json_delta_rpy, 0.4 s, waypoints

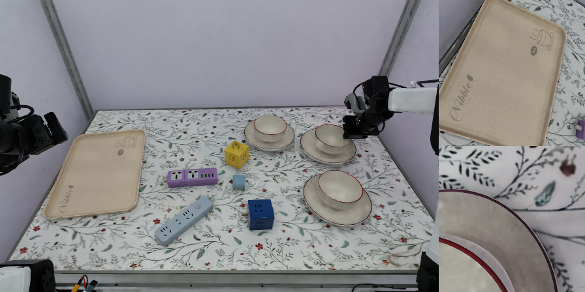R 514 -394 60, 47 12 -88, 8 -99 -10, 6. L 255 422 260, 68 11 -72, 42 -87 27, 94. Camera -199 12 654, 75 3 -66, 1 -100 -2

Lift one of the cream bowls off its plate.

{"right": {"position": {"x": -5.3, "y": 8.1, "z": 64.9}, "rotation": {"roll": 0.1, "pitch": -0.1, "yaw": 0.2}, "grip": 0.00}, "left": {"position": {"x": 0.0, "y": 0.0, "z": 0.1}}}
